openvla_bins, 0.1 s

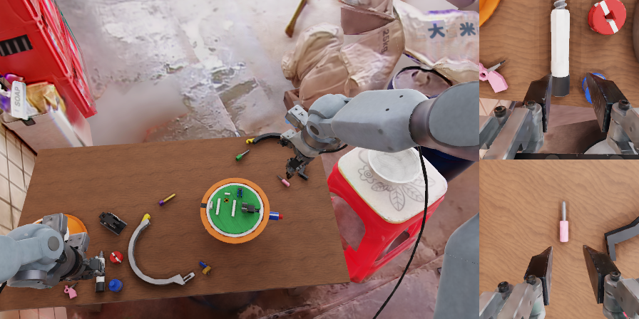R 158 44 970, -14 48 87, 73 -54 42, 30. L -370 302 839, 2 47 88, 98 -18 8, 31. Camera 1381, 0 -50 -87

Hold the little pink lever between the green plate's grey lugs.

129 128 128 128 129 127 74 117 132 126 122 122 119 81
